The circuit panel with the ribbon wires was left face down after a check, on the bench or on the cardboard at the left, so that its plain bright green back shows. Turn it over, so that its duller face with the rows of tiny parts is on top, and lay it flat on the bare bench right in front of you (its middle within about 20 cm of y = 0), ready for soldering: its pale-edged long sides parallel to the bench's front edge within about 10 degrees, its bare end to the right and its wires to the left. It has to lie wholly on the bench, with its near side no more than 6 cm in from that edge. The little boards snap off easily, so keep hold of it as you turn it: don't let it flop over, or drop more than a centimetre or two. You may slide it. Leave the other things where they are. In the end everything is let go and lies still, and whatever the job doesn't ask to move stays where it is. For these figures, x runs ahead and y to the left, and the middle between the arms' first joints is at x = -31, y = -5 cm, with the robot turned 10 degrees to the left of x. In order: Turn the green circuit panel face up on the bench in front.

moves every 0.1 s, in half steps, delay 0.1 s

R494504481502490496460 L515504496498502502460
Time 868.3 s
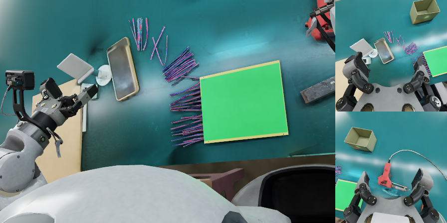C555 R491634337477557579597503526121e517629214 L351629300515558580599498483121e372618179

R488506464505482492460 L529510491496504502460
R484514442507472487460 L550516485492508503460
R480518427510464483468 L558522480489512505460
R479526413512456479480 L571524478489514505460
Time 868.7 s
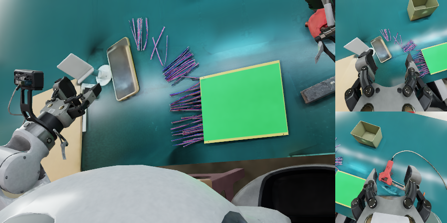C555 R486635327466554577590494544067e523625205 L359632298517562577598501478064e373617177

R476528405515450477491 L577530474487514505460
R474534403517450476500 L581530475487516505460
R474536407521448476500 L579532476487516505466
R474538409523446474500 L577534476485516506482
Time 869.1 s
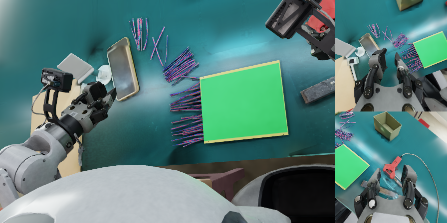C555 R479639309447549569565472570058e537615191 L374638293521569569595503468002e375616174

R475540411525448475500 L577534474485518506500
R473542415527446475500 L577536476485520506500
R473546417529446475500 L573540476483520506500
R472546425535444476500 L571542480483520506500
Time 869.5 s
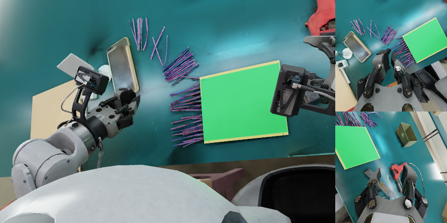C555 R473645293431545557529445578058e550602187 L389646288525578557590503456000e375616175

R472548427537444478500 L568542481485520508500e476508519
R473550435541444478500 L564546481483520508500e471510527
R472550439545444479500 L561550478481524510500
R473550449548446481500 L554554484481524510500
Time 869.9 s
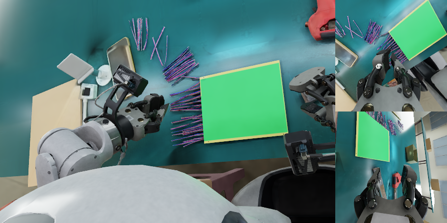C555 R468652281420541543495424564058e559596193 L400655284527585545583502445000e372618178

R474550457552446484500 L550556485481524510500
R479546470548454487500 L538552488483522508500
R484540482543462491500 L529546493485520506500e475510544
R489530491533472494500 L519536496489514507500e468506539
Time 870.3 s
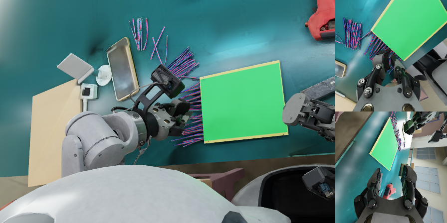C555 R462663272411537525468408522058e562598202 L409667280528592527573498431000e371621187

R492522495525480497500 L510528497493510507500
R494510499512490499500 L506514499496506504500
R498504502e505498513 L502504500
Re507494511
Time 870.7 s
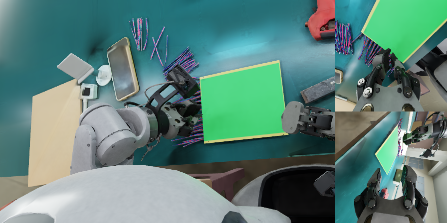C555 R461665271409536521465407509058e561600205 L410671280525594523570498428000e368622191

hold
hold
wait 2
R496504500502502500500 L504512500
R492510499 L506526501
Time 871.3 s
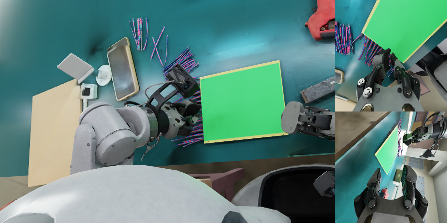C555 R461666271409536522465407509058e561601206 L411671280526594523569498428000e368622192

R486516497 L506532499
R484516498e498508516 L506530497e481496504
R484514498e502504520 L504524496e477496506
R488514497 L498516500
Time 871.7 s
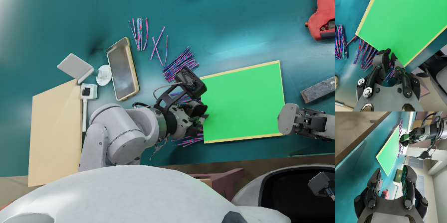C555 R458668271409536522465407509058e560602207 L412677280526594522569498428000e367622192

R492512497 L498510502
R492508499 L498508500
R494504499e505498513 L498504500
Re507494513 L498504500e488496503
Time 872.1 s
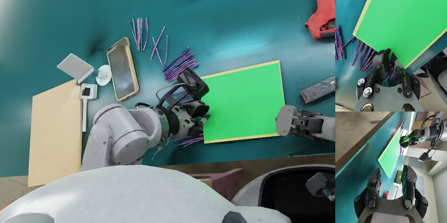C555 R457670271409536522466407509058e560603209 L412678280526594523569498428000e365621192

L498504500e488496503
L496504498
L496504498
L496504498
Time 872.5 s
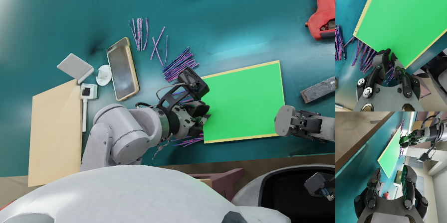C555 R457670270409536522465407509058e561603210 L412678280526594523569498428000e364621193

L496504498
L496504498
L496504498
L496504498
L496504498
L496504498
L496504498
L492500497
L486496497
L482498498
L484502500
L490504501e474492503
L490508499e471492505
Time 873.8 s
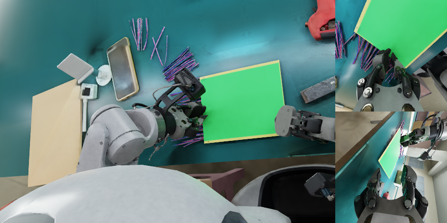C555 R457670270409536522465407509058e561603210 L410678280526594523570498428000e362620193

L492506499
L492506497
L492506497
L492506497
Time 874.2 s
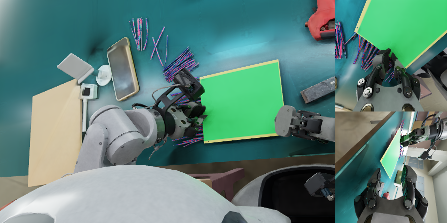C555 R457670270409536522465407509058e560603210 L410678280527594523569498428000e360620193

L492506497
L492506497
L492506497
L492506497
L492506497
L492506497
L492506497
L492506497
L492506497
R491504505500502500500 L492506497
R481510508 L492506497
R471506509500502504500 L492506497
R469502507501500508500e488518519 L492506497
R471498507503500510500e491516523 L492504497e479494508
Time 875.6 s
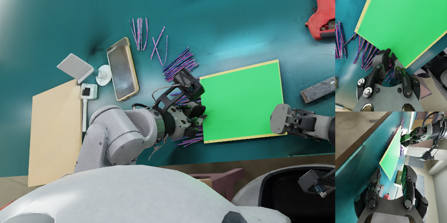C555 R453672272409534523468406509058e558606211 L410678280527594523569498428000e359620194

R473498507503500508500 L494504497e477492510
R467494508501500506500 L494504497
R461490508 L498502496
R471488505e496506520 L498486496500498498500
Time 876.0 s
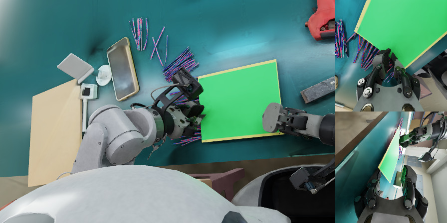C555 R448672273408531524470405509058e556609214 L409678281526594523569499428000e356619194

R484490502e506498523 L498468496500494498500
R496496500502498502471 L488438503504488498500e476488497
R500498500502498504471 L481418508509484495500e466484496
R500492500503500510460 L452398515511482495500
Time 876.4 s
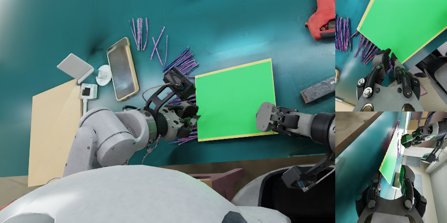C555 R446671274407529524472404508033e556609216 L407668280526593526575498433000e353617193

R498484500504500517473 L432386517511478495500
R498466500504500519478e505496511 L407392522512478497500
R498456500504500519493e511490513 L395402523510478497500e421442489
R500436500508498521500 L379416525510478497500e413428487
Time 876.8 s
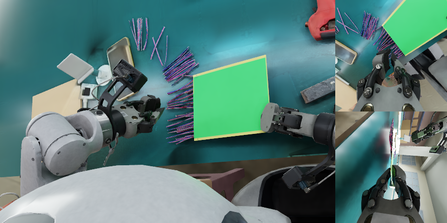C555 R446665274404517525484401505002e556609217 L391648283526590535584497446000e345611190

R500422498508500523500 L372422528510482499500
R498434498504500515500 L366436526508482499500
R498456496 L364440528508482499500e460446478
R500476500 L360448525506482499500e458442481
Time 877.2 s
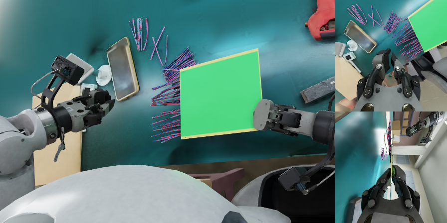C555 R446654274403507525493400502002e559606217 L366634288524587543590497456000e335601187

R500486500 L356452525506486503500
R500494500 L369458524506486501500
R498494498 L383462523506486499500e470458499
R498494500 L407470520506490499500e466448496
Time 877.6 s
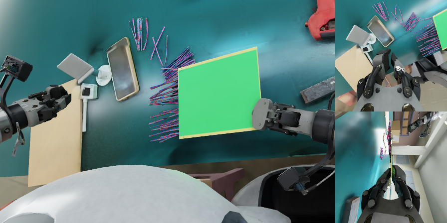C555 R446653274403507525493400502002e560605217 L340626293521585548593497464000e329593185

R498494500 L424480512502494500500
R498496500 L461490506
L487494505
L502494502
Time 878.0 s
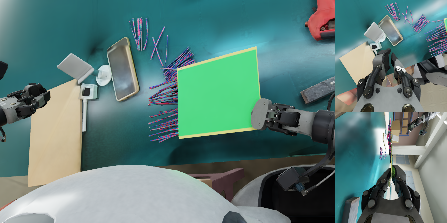C555 R446652274403507525494400502002e560605217 L330624294520585549594497467000e326588185

L502494502
L502494502
L502494502
L502496502
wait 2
